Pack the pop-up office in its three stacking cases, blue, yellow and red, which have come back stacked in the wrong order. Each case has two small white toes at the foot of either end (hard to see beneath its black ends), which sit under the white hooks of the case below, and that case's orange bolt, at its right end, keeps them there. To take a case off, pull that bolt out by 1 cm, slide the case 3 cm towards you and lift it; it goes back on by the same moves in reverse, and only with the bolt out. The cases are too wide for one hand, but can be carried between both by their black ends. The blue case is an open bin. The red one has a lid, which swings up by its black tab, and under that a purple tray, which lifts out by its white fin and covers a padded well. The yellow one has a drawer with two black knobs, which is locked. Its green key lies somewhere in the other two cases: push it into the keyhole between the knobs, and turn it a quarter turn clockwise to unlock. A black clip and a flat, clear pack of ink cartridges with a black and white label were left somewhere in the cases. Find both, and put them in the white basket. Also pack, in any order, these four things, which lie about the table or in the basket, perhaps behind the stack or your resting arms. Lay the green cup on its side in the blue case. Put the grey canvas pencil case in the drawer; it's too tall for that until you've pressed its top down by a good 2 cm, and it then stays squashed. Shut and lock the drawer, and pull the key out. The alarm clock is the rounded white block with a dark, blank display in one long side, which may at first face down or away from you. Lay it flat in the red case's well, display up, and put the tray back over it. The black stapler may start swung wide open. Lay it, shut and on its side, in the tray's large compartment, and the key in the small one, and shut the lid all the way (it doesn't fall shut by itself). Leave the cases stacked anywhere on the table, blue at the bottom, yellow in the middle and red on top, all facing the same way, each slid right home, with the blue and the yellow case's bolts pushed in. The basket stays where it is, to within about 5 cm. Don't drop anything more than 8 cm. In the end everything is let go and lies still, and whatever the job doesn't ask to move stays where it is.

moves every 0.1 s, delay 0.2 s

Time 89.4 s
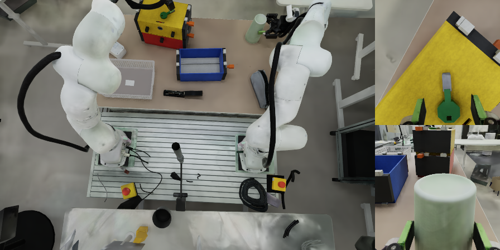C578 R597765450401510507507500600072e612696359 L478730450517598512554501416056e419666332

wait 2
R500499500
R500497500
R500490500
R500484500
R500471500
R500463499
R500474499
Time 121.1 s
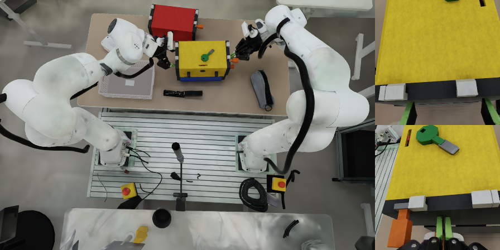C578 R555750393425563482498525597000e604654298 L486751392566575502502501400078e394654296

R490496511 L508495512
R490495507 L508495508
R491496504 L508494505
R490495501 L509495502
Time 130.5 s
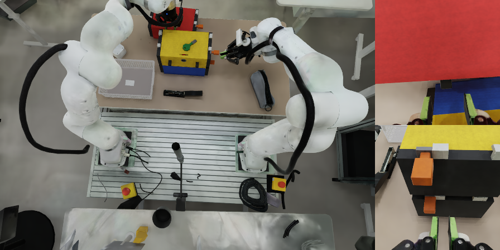C578 R544754401417556506507500600008e604654296 L478761439500600496599500487040e419670340

R494473523
R496483516499500499500
R496484516499500499507
R495479518500500499507
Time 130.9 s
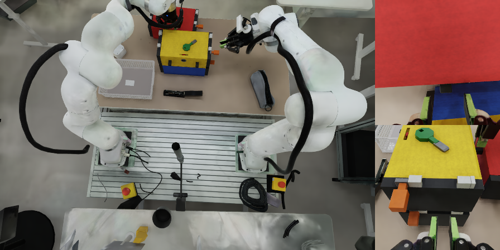C578 R542744409418557506508500600014e603654297 L478762439500600496599500487040e419670340

R493471525
R495482516499500499500
R495484515499501499506
R495480519500501499506
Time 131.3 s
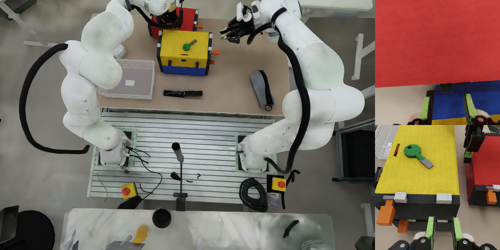C578 R541735417419558507508500600022e602654300 L478762439500600496599500487040e419670340

R493470525
R495482517
R496485516499500499506
R495480519500500499506
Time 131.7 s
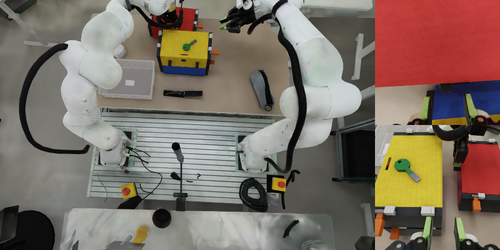C578 R539726424419558507509500600028e600655303 L478762439500600496599500487040e419670340

R493470525
R495483516
R495491517499500499500
R492490522499501498500
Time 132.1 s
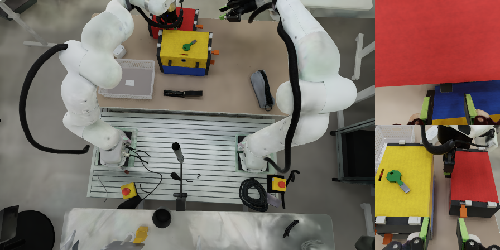C578 R538717431420559508509500600034e598656308 L478762439500600496599500487040e419670340

R488497526500501498506
R487513521500500498506
R489530513500500499505
R489532510
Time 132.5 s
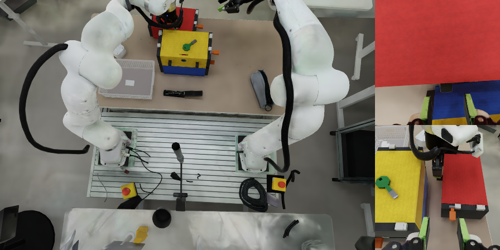C578 R535718439422562508510500599040e594658315 L478762439500600496599500487040e419670340

R490531507
R490533506500501500500
R490533506
R489535505501501499500
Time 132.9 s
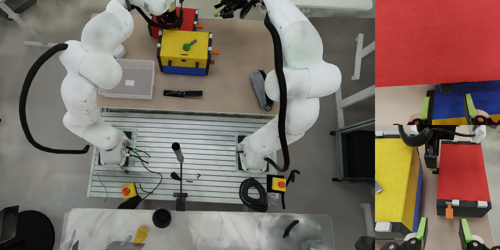C578 R533729442422562508510501599040e592660320 L478762439500600496599500487040e419670340

R493523504
R493522504
R492526504
R491537505
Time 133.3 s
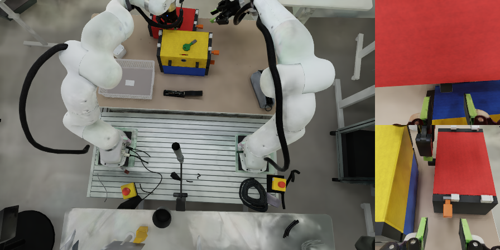C578 R530741444423563509511500599040e589663324 L478762439500600496599500487040e419670340

R492527505500501500500
R494516504
R495513503
R494519503501500499500
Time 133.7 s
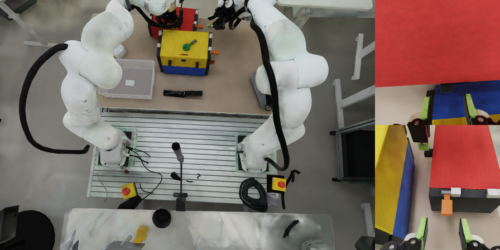C578 R528752445423563509512501599040e586665329 L478762439500600496599500487040e419670340

R495517504
R495510503
R496507502
R496509502
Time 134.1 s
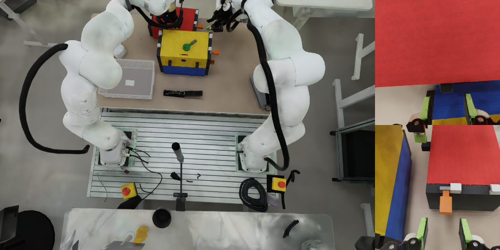C578 R526758446424564509512500599040e585667331 L478762439500600496599500487040e419670340

R496509503
R496508503
R497508503
R497505502
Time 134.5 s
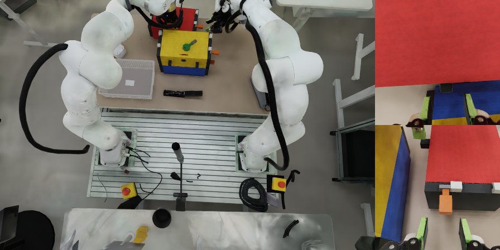C578 R526762446424564509512500599040e584668332 L478762439500600496599500487040e419670340

R497502502
R497500502
R498501501
R498501501
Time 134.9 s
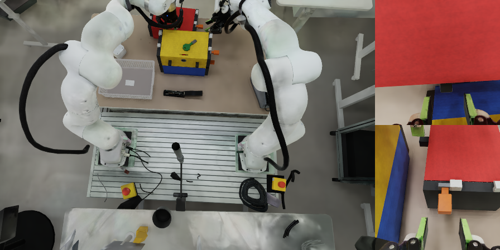C578 R525763446424564509512500599040e584668333 L478762439500600496599500487040e419670340

R498501501
hold
hold
hold
hold
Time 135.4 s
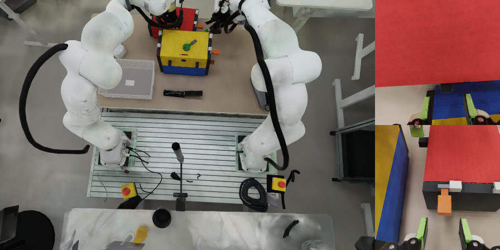C578 R525763447424564510512500599040e584669333 L478762439500600496599500487040e419671340

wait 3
R497501500 L500506501
R493502501 L500512502
R486505502 L500522502
R481506502499501499500 L501528501
R485505502 L501520500
R492502501 L501509501
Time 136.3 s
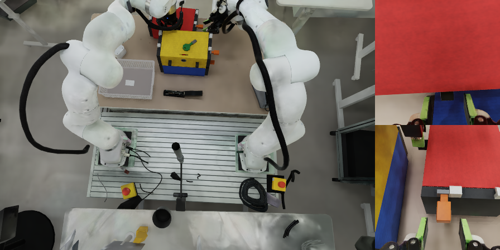C578 R521764447424564509512500599040e583669334 L478768439499600496599500488040e420671341

R499500501 L500500501
hold
R499500499500500500461 L499501500500500501460
R500500499500500500461 L500501500501500501460
